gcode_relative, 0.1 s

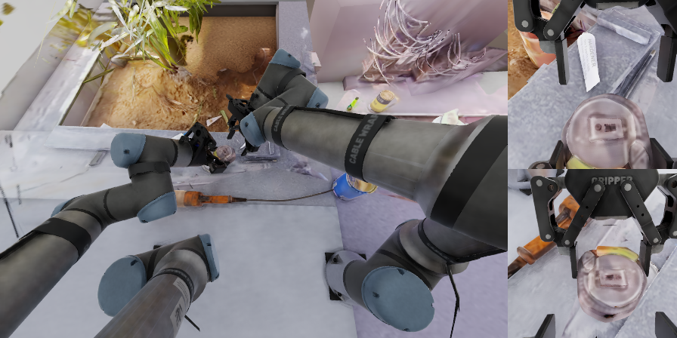R 413 91 122, -41 50 -76, 78 63 -1, 87. L 384 142 103, 37 -45 -82, -78 -63 -1, 74. Camera 116 4 648, 37 3 -93, 3 -100 -2

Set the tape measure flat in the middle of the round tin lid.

T1 G91 G1 X0.7 Y-1.0 Z1.3 A0.0 B0.0 C0.0 S87.6
T2 G91 G1 X-0.4 Y4.8 Z-3.3 A0.0 B0.0 C0.9 S33.7
